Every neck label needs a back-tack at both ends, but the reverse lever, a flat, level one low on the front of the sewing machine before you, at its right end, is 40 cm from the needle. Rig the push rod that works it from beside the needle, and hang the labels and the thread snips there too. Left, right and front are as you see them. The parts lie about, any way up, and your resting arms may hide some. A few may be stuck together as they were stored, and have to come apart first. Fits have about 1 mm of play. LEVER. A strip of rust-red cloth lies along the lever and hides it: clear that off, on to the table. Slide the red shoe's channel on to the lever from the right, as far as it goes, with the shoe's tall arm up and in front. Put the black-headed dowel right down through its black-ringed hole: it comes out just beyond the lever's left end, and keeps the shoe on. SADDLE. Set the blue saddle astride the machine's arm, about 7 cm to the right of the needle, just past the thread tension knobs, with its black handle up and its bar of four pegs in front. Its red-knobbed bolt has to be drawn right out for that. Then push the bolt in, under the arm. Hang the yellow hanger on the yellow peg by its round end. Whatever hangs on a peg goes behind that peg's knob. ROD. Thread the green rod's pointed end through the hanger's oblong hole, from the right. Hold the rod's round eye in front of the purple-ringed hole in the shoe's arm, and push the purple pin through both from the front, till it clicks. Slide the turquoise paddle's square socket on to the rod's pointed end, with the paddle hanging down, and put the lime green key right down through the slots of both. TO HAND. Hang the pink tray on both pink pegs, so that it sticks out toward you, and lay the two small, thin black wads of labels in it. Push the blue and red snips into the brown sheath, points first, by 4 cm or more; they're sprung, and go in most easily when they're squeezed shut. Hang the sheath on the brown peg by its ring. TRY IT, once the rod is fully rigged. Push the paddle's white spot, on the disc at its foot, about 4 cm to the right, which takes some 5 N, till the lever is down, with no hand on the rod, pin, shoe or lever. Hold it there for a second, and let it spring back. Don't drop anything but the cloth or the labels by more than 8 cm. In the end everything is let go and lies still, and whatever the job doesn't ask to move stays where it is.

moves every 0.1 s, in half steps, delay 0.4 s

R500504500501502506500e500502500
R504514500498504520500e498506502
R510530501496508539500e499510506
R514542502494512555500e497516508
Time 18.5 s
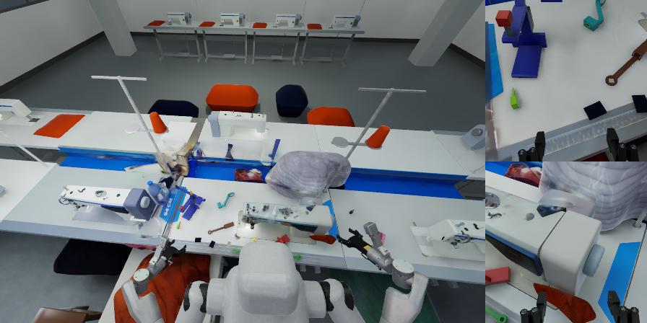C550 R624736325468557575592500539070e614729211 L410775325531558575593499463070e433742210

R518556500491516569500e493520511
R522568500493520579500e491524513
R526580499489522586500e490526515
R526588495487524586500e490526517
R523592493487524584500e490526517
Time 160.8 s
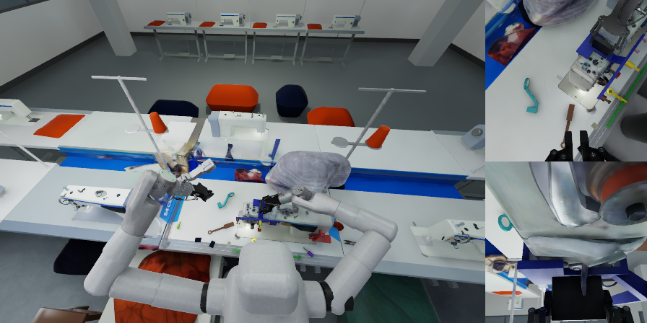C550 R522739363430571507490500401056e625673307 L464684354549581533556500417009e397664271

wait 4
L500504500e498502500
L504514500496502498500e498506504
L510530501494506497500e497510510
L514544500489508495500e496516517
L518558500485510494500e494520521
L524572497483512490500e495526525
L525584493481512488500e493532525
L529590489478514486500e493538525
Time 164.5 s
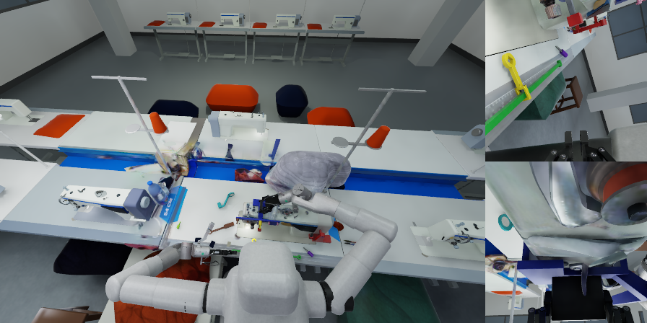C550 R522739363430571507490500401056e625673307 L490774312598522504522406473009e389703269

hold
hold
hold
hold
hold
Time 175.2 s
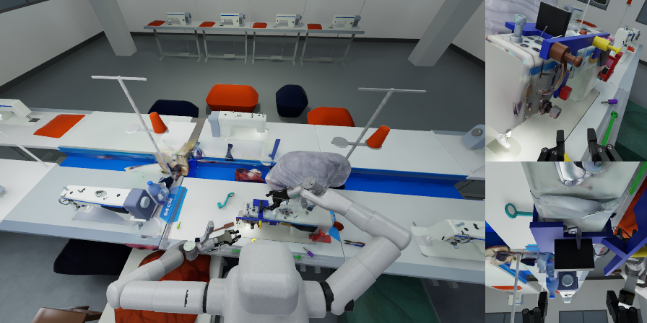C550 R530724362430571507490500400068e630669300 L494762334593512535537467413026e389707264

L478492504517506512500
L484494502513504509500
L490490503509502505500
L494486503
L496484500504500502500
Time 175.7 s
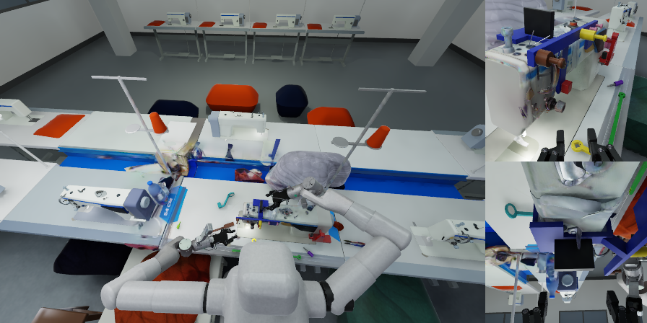C550 R530724362430571507490500400068e630669300 L488760334593518531534489406026e389701263

L496486500
L496486500502502502500
L496486500
L498490500502500502500
L498492500504500502500
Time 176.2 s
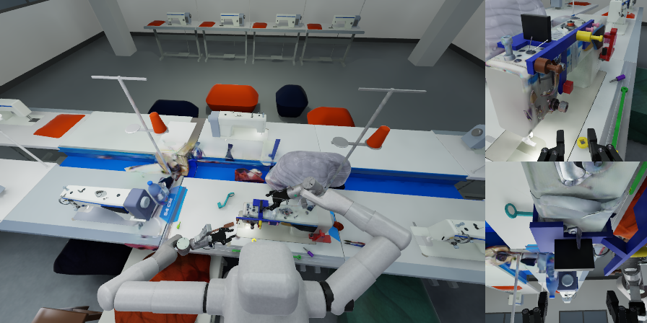C550 R530724362430571507490500400068e630669300 L487758334593519531533494406026e388697263

L498490500
L498490502
L498490502502502502500
L498492500
L498492500
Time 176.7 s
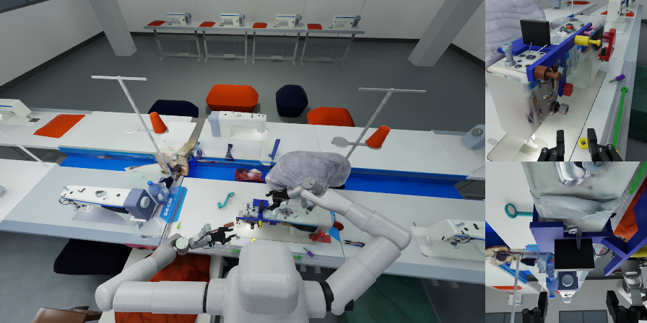C550 R530724362430571507490500400068e630669300 L486756334593520531533496406026e388695262

L498492500
L498492500502500502500
L498492500
L498492500
L496492500502500502500
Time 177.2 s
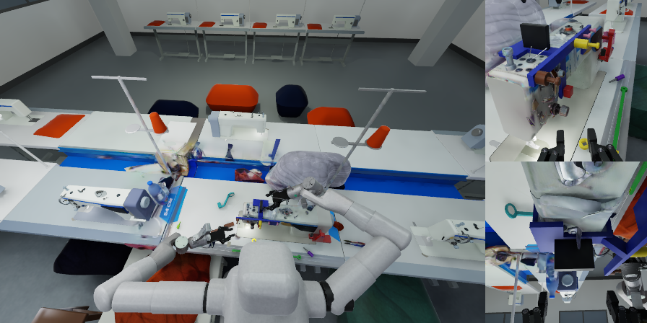C550 R530724362430571507490500400068e630669300 L486754334593520531532497405026e389693262

L498492500
L498494502
L498496502
hold
hold
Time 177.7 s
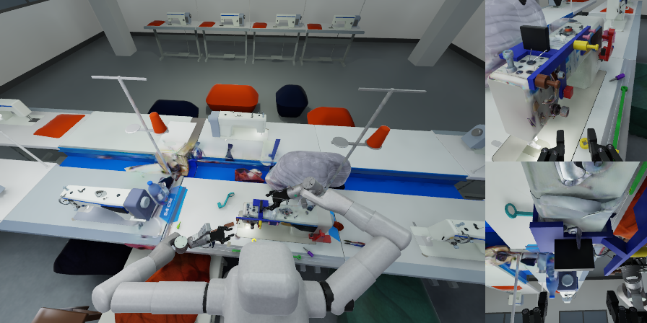C550 R530724362430571507490500400068e630669300 L485753334593521531532499405026e389691261

hold
R496498500498502500500e500500500
R488494499498504504500e500504502
R476490499497506510500e502512504
R468486497494508517500e504520504
R462482498492512521500e506526503
R458476499491516525500e508532503
R457474497487518528500e510538503
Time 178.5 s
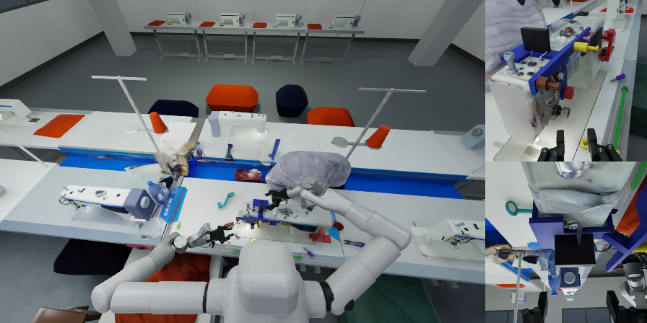C550 R528722363428569508488499401068e630670300 L485752334593521531532499405026e389691261

R462472498483520528500e510542501
R468472499479522528500e512544499
R476474501475526529500e511546495
R484480500473528525500e513550491
R494488499468528522500e513552489
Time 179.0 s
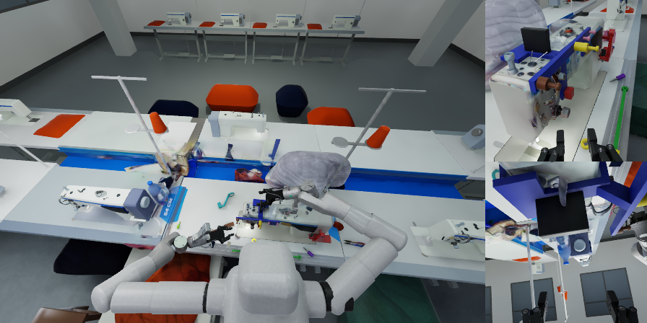C550 R518715363416553515475487404068e632677300 L485752334593521531532499405026e389691261

R504496496464528520500e514550484
R513506491462528516500e514548478
R518516484461524512500e516548476
R523526475459522509500e513546472
R529534467456520503500e513542470
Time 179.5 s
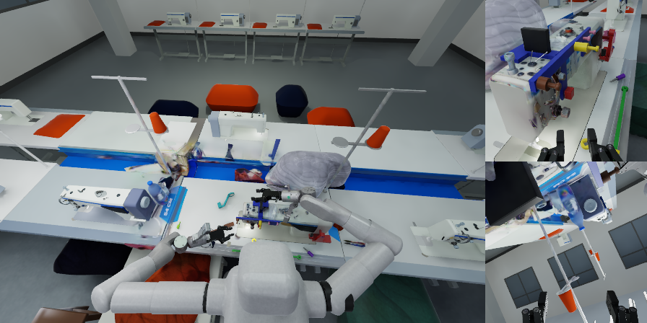C550 R513707364411537527458457420068e635688299 L485752334593521531532499405026e389691261

R529540457458516499500e513538468
R531542448459512496500e512534466
R533544438461508494500e512532464
R533544432463506492500e512528462
R532546428462502488500e510522465
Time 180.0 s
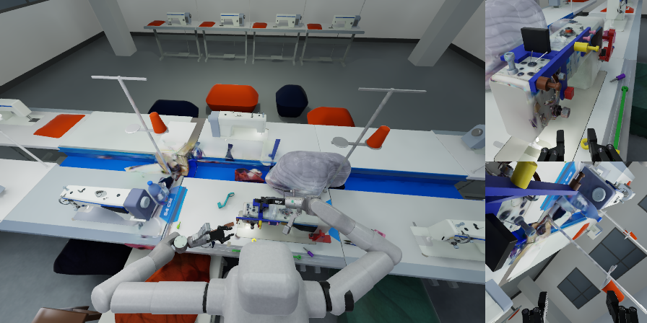C550 R520712357415543531447428456068e639700292 L485752334593521531532499405026e389691261

R532542424466500488500e508518467
R532536426470498487500e508514467
R530534426472496487500e509510471
R529528432479494488500e507508473
R526524439481492488500e506506477
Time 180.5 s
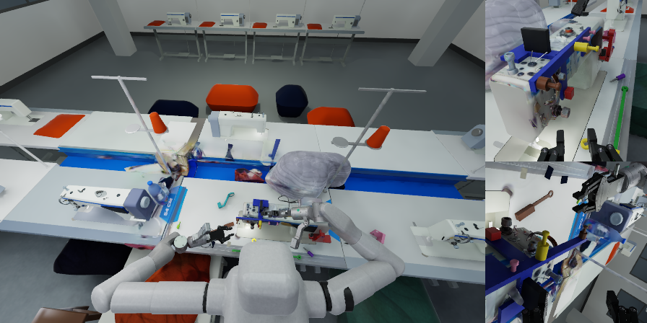C550 R527722341420558519440423481068e641706284 L485752334593521531532499405026e389691261

R522520445483494490500e504504481
R518514458489496493500e504504483
R513512468491496495500e503502488
R508508481494496497500e502500496
R503502494e500500498
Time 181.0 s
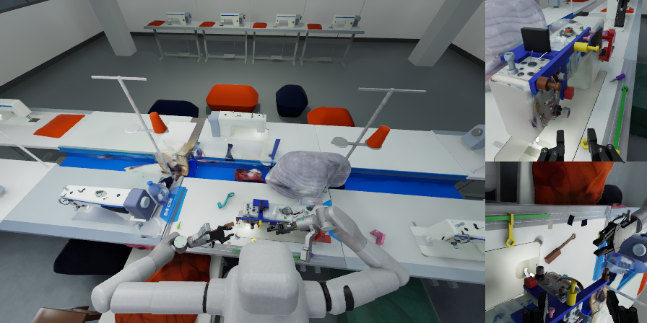C550 R535729322428569500431428495068e643708278 L485752334593521531532499405026e389691261

hold
hold
hold
hold
R496504498492504503500e500500498
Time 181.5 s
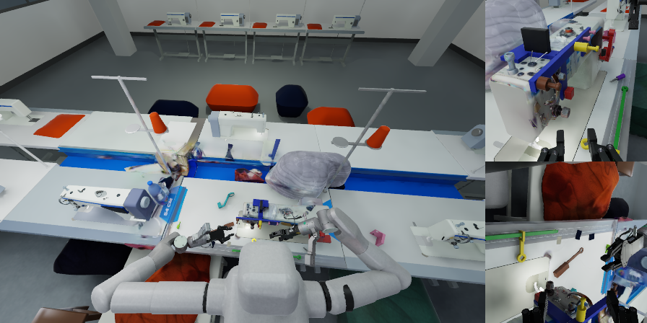C550 R537730318430571496429430496068e643708276 L485752334593521531532499405026e389691261

R483514492473512511500e501500494
R469530489448526520500e503502488
R463550494426540524500e502504484
R469574507414552525500e504506479
R482606520407564518500e504504477
R502646522406572506500e504502477
R527678511413572493500e504502477
